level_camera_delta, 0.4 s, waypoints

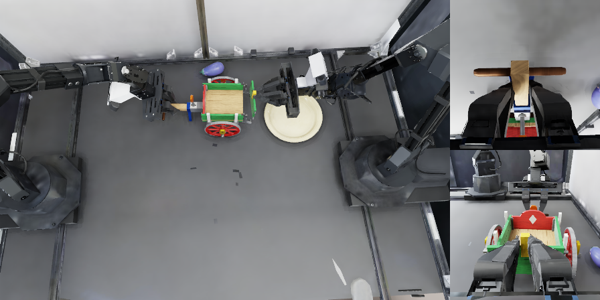R 82 668 374, -100 0 -8, -8 0 100, 9. L -153 756 378, 46 89 -1, 1 0 100, 15. Camera 810, -1 95 31, 100 1 0

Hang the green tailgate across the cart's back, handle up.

R497500501500499500491 L500500500500500500485
